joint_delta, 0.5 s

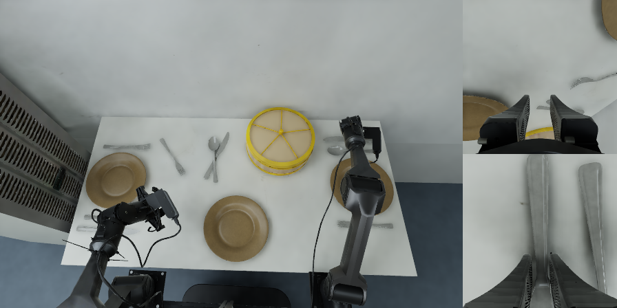R joints -8 144 -118 -28 55 102, 539 -469 22, 24 -43 -87, -96 4 -28, 13. L joints 4 67 -34 -27 42 80, 242 242 123, 39 -26 -89, 83 51 21, 25. Camera 12 -1 990, 43 2 -90, 1 -100 -2

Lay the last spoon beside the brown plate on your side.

R500490491507516489512 L395596415579439219500
